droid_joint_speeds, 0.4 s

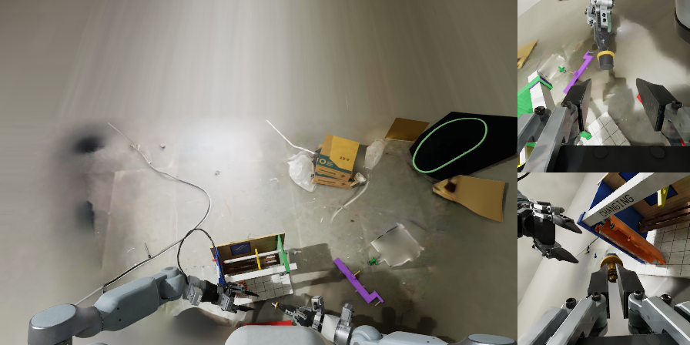R joints -32 23 -71 108 87 22 -20, 256 -41 259, 39 86 -31, 47 -48 -74, 10. L joints 14 -25 67 -101 -11 -34 26, 267 51 277, -11 -89 -44, -85 31 -42, 45. Camera 41 14 1564, 50 2 -87, 1 -100 -2

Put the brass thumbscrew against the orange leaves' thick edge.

[0.00, 0.00, 0.00, 0.00, 0.00, 0.00, 0.00, 1.00, 0.02, -0.08, 0.01, 0.07, -0.16, -0.04, 0.02, 0.55]
